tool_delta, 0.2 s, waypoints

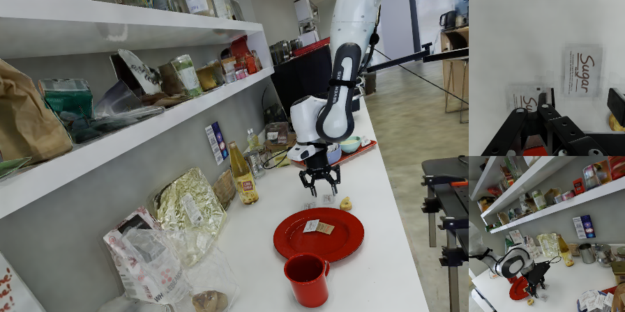R 179 490 834, 1 100 -1, 93 -1 -36, 58. Camera 525, -10 29 95, 95 31 0

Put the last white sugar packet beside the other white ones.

R459492482494501504501
